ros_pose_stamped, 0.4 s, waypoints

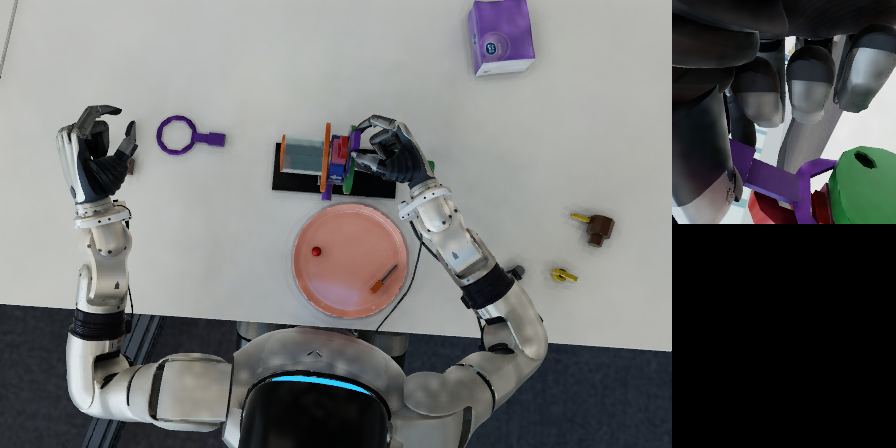R 334 -12 194, -2 99 -17, -100 -1 3, 21, tips -11 -81 123, -12 -114 123, -1 -82 78, 13 -84 74, 29 -88 66. L 306 279 266, 79 -61 4, 49 66 57, 15, tips 22 76 131, 19 104 130, 20 80 83, 32 82 74, 44 86 63. Camera 132 -11 899, 12 2 -99, 13 -99 0
right_pose: {position: {x: 0.3336, y: -0.0125, z: 0.1937}, orientation: {x: -0.536, y: 0.544, z: 0.467, w: 0.446}}
right_gripper: {position: 0.0211}
right_thumb: {thumb_x: -0.0109, thumb_y: -0.0808, thumb_z: 0.1234}
right_index: {index_x: -0.0123, index_y: -0.1142, index_z: 0.1231}
right_middle: {middle_x: -0.0013, middle_y: -0.0823, middle_z: 0.0778}
right_ring: {ring_x: 0.0131, ring_y: -0.0844, ring_z: 0.0736}
right_little: {little_x: 0.0285, little_y: -0.0884, little_z: 0.0663}
left_pose: {position: {x: 0.3058, y: 0.2787, z: 0.2665}, orientation: {x: 0.409, y: 0.561, z: -0.020, w: 0.719}}
left_gripper: {position: 0.0155}
left_thumb: {thumb_x: 0.0218, thumb_y: 0.0760, thumb_z: 0.1311}
left_index: {index_x: 0.0194, index_y: 0.1039, index_z: 0.1296}
left_middle: {middle_x: 0.0195, middle_y: 0.0801, middle_z: 0.0826}
left_ring: {ring_x: 0.0321, ring_y: 0.0824, ring_z: 0.0742}
left_little: {little_x: 0.0443, little_y: 0.0858, little_z: 0.0632}

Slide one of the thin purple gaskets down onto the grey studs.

right_pose: {position: {x: 0.3335, y: -0.0107, z: 0.1726}, orientation: {x: -0.538, y: 0.542, z: 0.466, w: 0.447}}
right_gripper: {position: 0.0000}
right_thumb: {thumb_x: -0.0110, thumb_y: -0.0807, thumb_z: 0.1235}
right_index: {index_x: -0.0122, index_y: -0.1138, index_z: 0.1230}
right_ring: {ring_x: 0.0131, ring_y: -0.0844, ring_z: 0.0734}
left_pose: {position: {x: 0.3057, y: 0.2790, z: 0.2665}, orientation: {x: 0.408, y: 0.561, z: -0.020, w: 0.720}}
left_gripper: {position: 0.0185}
left_index: {index_x: 0.0194, index_y: 0.1032, index_z: 0.1292}
left_middle: {middle_x: 0.0195, middle_y: 0.0801, middle_z: 0.0825}
